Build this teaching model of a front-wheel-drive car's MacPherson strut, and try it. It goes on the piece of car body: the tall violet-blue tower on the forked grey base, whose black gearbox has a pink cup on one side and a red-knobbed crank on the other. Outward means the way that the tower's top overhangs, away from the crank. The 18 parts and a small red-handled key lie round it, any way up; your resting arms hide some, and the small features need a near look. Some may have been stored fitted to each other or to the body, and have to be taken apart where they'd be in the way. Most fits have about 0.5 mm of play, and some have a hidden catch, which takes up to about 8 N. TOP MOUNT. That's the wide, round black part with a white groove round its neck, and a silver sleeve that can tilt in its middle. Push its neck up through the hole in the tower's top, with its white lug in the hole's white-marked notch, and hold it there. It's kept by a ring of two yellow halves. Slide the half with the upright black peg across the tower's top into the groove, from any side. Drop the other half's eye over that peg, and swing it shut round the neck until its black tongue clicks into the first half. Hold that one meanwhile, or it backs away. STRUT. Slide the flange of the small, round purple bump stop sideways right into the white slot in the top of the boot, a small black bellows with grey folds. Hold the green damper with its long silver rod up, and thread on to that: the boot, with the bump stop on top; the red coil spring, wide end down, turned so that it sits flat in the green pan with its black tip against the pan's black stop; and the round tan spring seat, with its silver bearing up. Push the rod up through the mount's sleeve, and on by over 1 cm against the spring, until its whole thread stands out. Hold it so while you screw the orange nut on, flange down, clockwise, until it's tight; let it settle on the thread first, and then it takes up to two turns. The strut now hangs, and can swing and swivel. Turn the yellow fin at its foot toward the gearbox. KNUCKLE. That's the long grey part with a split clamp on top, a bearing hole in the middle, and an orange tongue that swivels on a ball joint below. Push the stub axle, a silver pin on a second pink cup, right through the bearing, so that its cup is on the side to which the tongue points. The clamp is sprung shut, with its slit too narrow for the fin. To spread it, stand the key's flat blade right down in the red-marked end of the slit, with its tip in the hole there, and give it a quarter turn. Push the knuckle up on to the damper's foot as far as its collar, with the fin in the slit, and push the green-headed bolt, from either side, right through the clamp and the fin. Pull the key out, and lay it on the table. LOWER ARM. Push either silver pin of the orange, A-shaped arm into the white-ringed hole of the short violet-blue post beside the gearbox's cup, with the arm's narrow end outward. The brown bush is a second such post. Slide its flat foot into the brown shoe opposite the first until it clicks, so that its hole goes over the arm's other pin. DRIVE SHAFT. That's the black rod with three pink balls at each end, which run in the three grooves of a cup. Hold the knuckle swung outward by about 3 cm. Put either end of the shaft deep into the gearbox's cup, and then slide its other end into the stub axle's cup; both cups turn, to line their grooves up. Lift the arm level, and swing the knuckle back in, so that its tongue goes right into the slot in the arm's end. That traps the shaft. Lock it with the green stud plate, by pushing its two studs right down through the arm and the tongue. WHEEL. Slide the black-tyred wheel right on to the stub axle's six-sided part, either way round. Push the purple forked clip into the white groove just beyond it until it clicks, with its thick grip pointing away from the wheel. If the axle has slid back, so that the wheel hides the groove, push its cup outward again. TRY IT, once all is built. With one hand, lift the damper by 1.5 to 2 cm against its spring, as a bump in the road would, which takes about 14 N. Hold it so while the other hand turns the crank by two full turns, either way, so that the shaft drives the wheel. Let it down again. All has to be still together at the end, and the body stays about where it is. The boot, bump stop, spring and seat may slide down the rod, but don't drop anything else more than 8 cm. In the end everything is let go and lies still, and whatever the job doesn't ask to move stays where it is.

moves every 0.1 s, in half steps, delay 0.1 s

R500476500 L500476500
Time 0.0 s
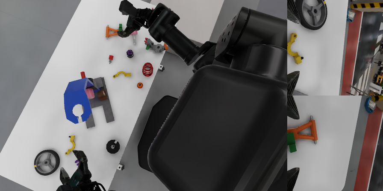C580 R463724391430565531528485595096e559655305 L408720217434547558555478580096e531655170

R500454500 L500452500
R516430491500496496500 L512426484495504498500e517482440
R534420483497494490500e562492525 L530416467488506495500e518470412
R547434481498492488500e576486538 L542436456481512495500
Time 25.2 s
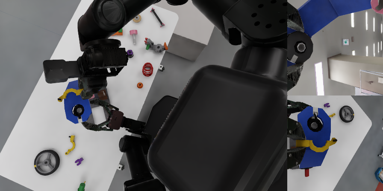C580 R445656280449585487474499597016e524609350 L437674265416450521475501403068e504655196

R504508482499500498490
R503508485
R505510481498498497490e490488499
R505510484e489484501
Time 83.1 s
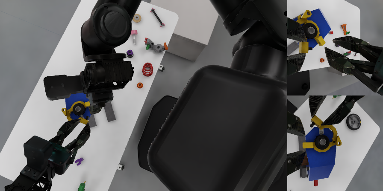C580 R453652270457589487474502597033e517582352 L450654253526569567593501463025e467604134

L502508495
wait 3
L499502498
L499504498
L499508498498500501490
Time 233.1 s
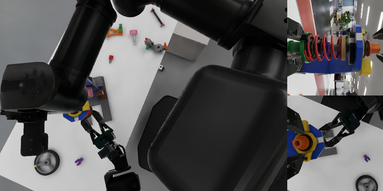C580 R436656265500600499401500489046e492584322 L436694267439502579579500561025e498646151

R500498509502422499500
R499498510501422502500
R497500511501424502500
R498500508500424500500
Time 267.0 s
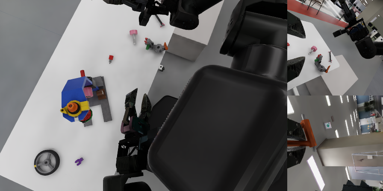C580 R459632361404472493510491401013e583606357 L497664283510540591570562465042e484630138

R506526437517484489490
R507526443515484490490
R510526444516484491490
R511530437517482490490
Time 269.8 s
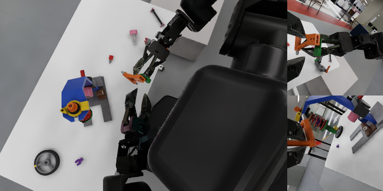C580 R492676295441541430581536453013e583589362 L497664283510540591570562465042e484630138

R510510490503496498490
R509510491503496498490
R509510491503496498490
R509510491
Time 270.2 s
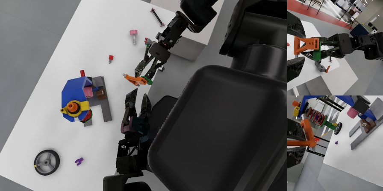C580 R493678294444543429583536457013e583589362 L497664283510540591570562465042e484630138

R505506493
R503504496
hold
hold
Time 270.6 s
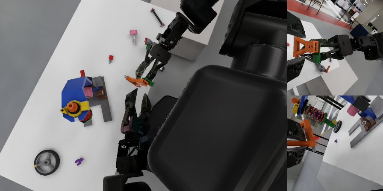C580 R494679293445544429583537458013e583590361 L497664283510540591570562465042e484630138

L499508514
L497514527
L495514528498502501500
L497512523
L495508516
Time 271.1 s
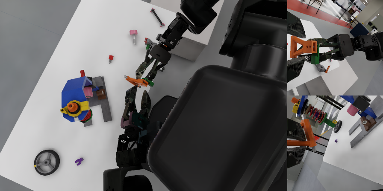C580 R494679292445544429583536458013e583590361 L497666287511540591570562464042e484633142

L500508512
L500506512
L501506513
L499508514
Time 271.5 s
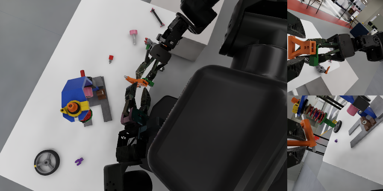C580 R494679292445544429583536458013e583590361 L497667290511540591570562464042e483635145

L501508513
L499504507
hold
L498502501498500501460
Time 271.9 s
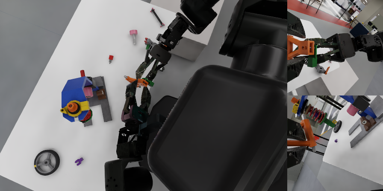C580 R494679292445544429583536458013e583590361 L497668292511540591570562464042e483637147

L498502501500500500460
L500498500500500500466
L500498500500500500470
L500498500500500500470
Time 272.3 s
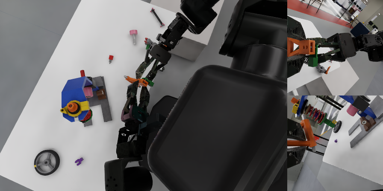C580 R494679293445544429583536458013e583590361 L497669292511541591570562464030e483637147

L500498500500500500470
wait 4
R500500500502500499519
R500500500502500499519
R500498500500500500516
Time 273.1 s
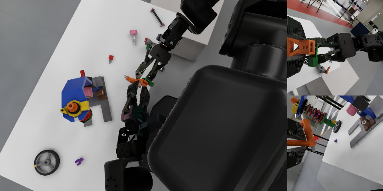C580 R494679292445544429583536458019e583590361 L497668292511541591570562464030e483637147

R499500503500500500506
hold
hold
hold
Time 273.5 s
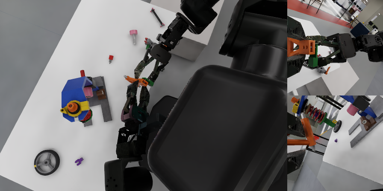C580 R495679292445544429583536458030e583589362 L497668292511541591570562464030e483637147

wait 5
R509492511
R517484523
R531478540
R539476549
R530488538
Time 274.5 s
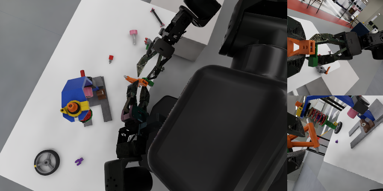C580 R498675298445544429583537458030e582583362 L497668292511541591570562464030e483637147

R528492542
R532490553
R534494566
R525496541
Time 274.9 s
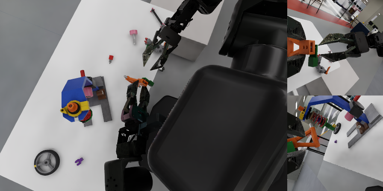C580 R504672309445544429583537458030e581577362 L497668292511541591570562464030e483637147

R513490543498504501500
R508480555495508503500
R509480570497512502500
R509488541497508499500
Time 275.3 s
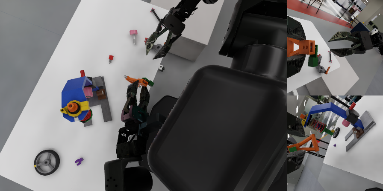C580 R506669320441542431581537454030e581575362 L497668292511541591570562464030e483637147

R488484532494512501500
R468468536490520506500
R469472538490522506500
R468472534490522506500
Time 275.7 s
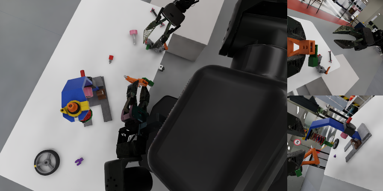C580 R501664329432537437574537443030e580575362 L497668292511541591570562464030e483637147

R460468536488526507500
R466472526490520506500
R469474526490520506500
R462470539488526507500
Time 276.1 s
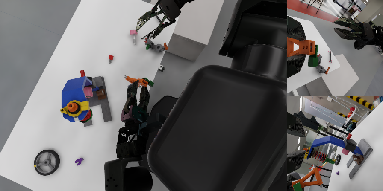C580 R493659337421530447561535429030e581575362 L497668292511541591570562464030e483637147

R474478528491520505500
R479480532490520506500
R472478548487528505500
R482486533490520503500
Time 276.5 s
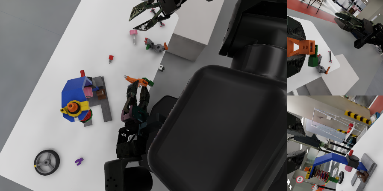C580 R486653346411523460545532417030e581574362 L497668292511541591570562464030e483637147

R487488535490520503500
R481486556487528505500
R486490537490520503500
R488492536491520505500
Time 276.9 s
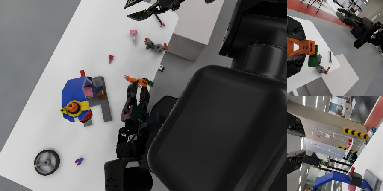C580 R482651356405518475529527408030e581575362 L497668292511541591570562464030e483637147

R485490556487528505500
R491494542489520504500
R495496540490520503500
R494496558489528504500
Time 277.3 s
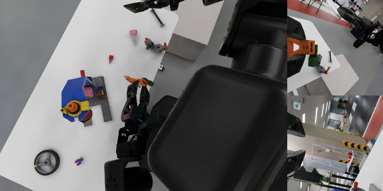C580 R479649366401514490513521403030e581576362 L497668292511541591570562464030e483637147

R496498539490520503500
R504502539490520503500
R505504559486530503500
R504504541490520503500
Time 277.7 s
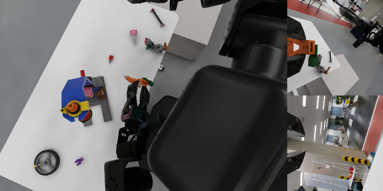C580 R479648378401511508494515401030e582577362 L497668292511541591570562464030e483637147

R508508539490520503500
R514510558488528502500
R513508541489520501500
R517510539490520503500
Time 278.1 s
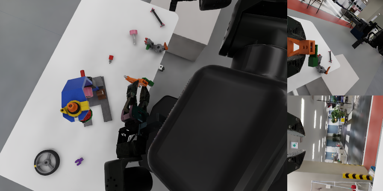C580 R480650389404511524477508403030e582579362 L497668292511541591570562464030e483637147

R523516554488528502500
R521516541491522500500
R523516537491520500500
R533524551487526501500
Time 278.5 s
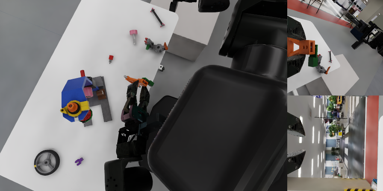C580 R484652400409512539461501408030e583580362 L497668292511541591570562464030e483637147

R528520537489522501500
R532520533491522500500
R541526541488526500500
R535526531488522500500
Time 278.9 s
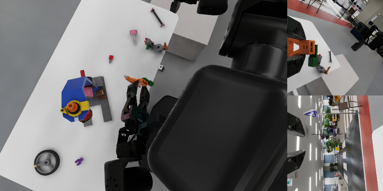C580 R491656410417515554445495417030e583582362 L497668292511541591570562464030e483637147

R538526527489522501500
R545532532489524501500
R542532527490522499500
R545532528490522499500
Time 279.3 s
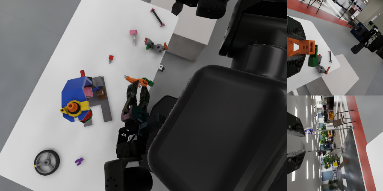C580 R499661417427520566432489428030e584584362 L497668292511541591570562464030e483637147

R551534529488524500500
R547532522488522500500
R549532518490522499500
R555536520489526497500
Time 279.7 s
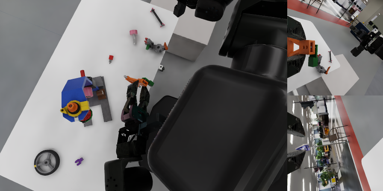C580 R509668424439525575421485441030e584585361 L497668292511541591570562464030e483637147

R550536516489524497500
R550536511488522500500
R556540510488524500500
R550534507490522499500
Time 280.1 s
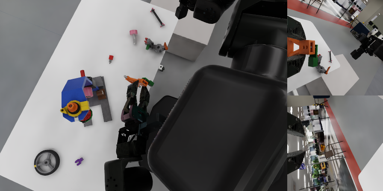C580 R520675428454532583411483458030e585587361 L497668292511541591570562464030e483637147

R554536502489522497500
R560538501487524498500
R558540497487522498500
R556538494489520497500
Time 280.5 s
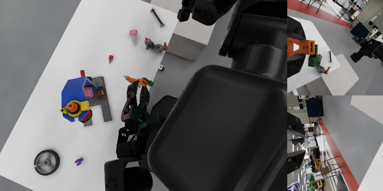C580 R532682430470540587405482475030e585588361 L497668292511541591570562464030e483637147

R560540492489522497500
R563542490489524497500
R561540487489522497500
R562540484488522495500
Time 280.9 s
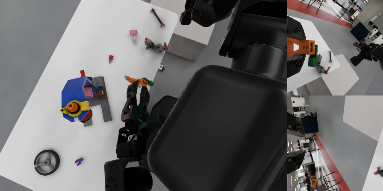C580 R544690429485547587402483492030e586590360 L497668292511541591570562464030e483637147

R561540482488522495500
R559540479487524498500
R560540476487524498500
R555536476489522497500
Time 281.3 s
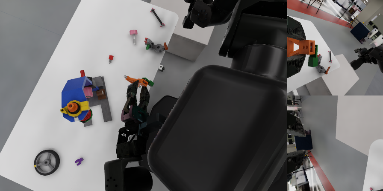C580 R558698426501555584402486511030e586592360 L497668292511541591570562464030e483637147

R555534472488520495500
R556534469488522495500
R557536466488522495500
R533524477492512498500
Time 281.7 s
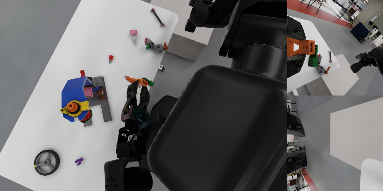C580 R570705421516561577404491527030e586593360 L497668292511541591570562464030e483637147

R531522474492512498500
R545526466491518496500
R554532456488520495500
R535522469492514498500
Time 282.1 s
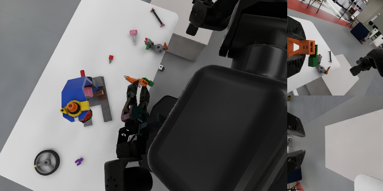C580 R579710415527565571408496539030e587595359 L497668292511541591570562464030e483637147

R531520469492512498500
R540526457491518496500
R547530449488520495500
R532520466492514498500
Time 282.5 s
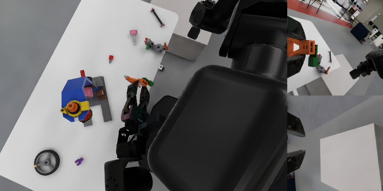C580 R587715408537569562413501550030e587596359 L497668292511541591570562464030e483637147

R529516466492512498500
R539520451491516496500
R542524444488518495500
R529516461491514496500
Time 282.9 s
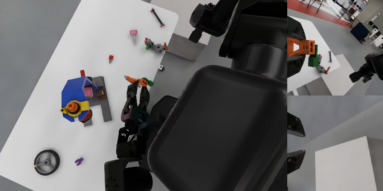C580 R595719400545572553420507559030e587598358 L497668292511541591570562464030e483637147

R519512469494510497500
R521510468494510497500
R523510467494510497500
R517506472495508498500
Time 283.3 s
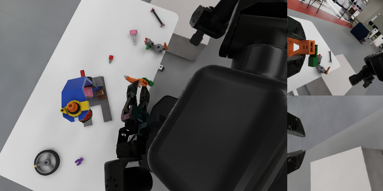C580 R600722393551573546425512565030e588599358 L497668292511541591570562464030e483637147

R512506477495506498500
R508506482497504499500
R509504483497504499500
R510504485496504497500
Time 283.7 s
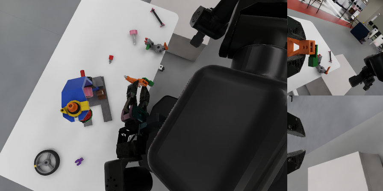C580 R602723389553574541428514568030e588599358 L497668292511541591570562464030e483637147

R508504486497504499500
R507504487499504498500
R506502490
R502502495
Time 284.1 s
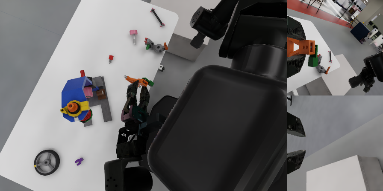C580 R604724387555574538430516569030e588600358 L497668292511541591570562464030e483637147

hold
hold
hold
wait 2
R517506472495508498500
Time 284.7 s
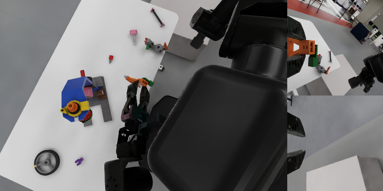C580 R604724386555574538430516569030e588600357 L497668292511541591570562464030e483637147

R530512447489516497500
R533516436486520496500
R520512457492512498500
R520510457491512496500
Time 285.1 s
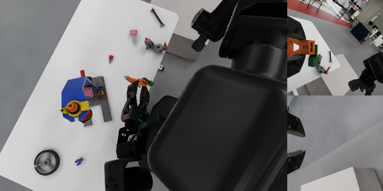C580 R609726377561575527438523575030e589601357 L497668292511541591570562464030e483637147

R528510443488518495500
R530514435488520495500
R519510460492512498500
R518508454491512496500
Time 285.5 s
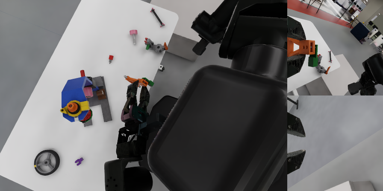C580 R615728366565574515448530580030e589603356 L497668292511541591570562464030e483637147

R523506442488516495500
R526508428485520494500
R519504455492512498500
R513504454492512498500
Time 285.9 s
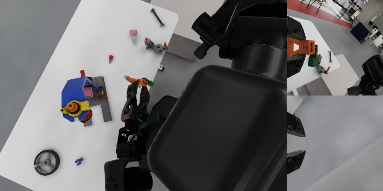C580 R619729355569572501458538582030e590605355 L497668292511541591570562464030e483637147

R515502437488516495500
R517504427485520494500
R512502452491512496500
R509500454492512498500
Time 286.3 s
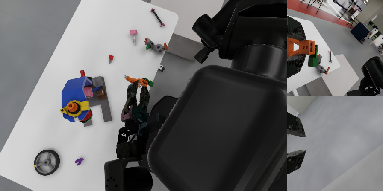C580 R622729343571570488468546583030e591607354 L497668292511541591570562464030e483637147

R510496435488518495500
R509498426485518494500
R505500451492512498500
R504496450492514498500
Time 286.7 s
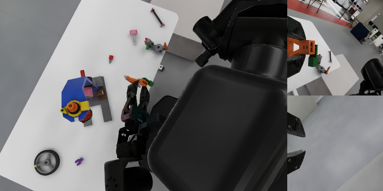C580 R624729331571566475479553582030e592608353 L497668292511541591570562464030e483637147

R503492436488516495500
R504492425485518494500
R502496451491512496500
R499494453491514496500
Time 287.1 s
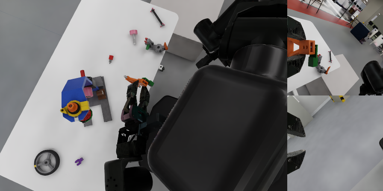C580 R625727319570561463490560579030e593610351 L497668292511541591570562464030e483637147

R496488438486518496500
R494486428485520494500
R498492455491512496500
R495490455492512498500
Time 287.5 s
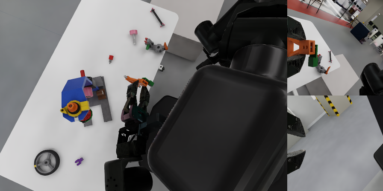C580 R624725307567555450501567575030e594612350 L497668292511541591570562464030e483637147

R490484441488518495500
R488482429484520495500
R492490456490512499500
R490488457492512498500
